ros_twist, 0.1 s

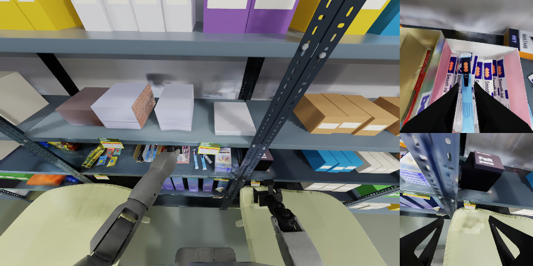R 413 -296 114, 79 -8 -61, 2 -99 16, 89. L 734 232 56, 66 7 -75, 10 -99 0, 30. Base. Camera 157 60 842, 69 -1 -73, 0 -100 1

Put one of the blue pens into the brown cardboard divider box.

right_twist: {linear: {x: 0.000, y: 0.000, z: 0.000}, angular: {x: 0.00, y: 0.00, z: 0.00}}
right_gripper: {position: 0.090}
left_twist: {linear: {x: 0.023, y: 0.038, z: -0.048}, angular: {x: 0.05, y: 0.02, z: 0.08}}
left_gripper: {position: 0.031}
cmd_vel: {linear: {x: 0.000, y: 0.000}, angular: {z: 0.00}}
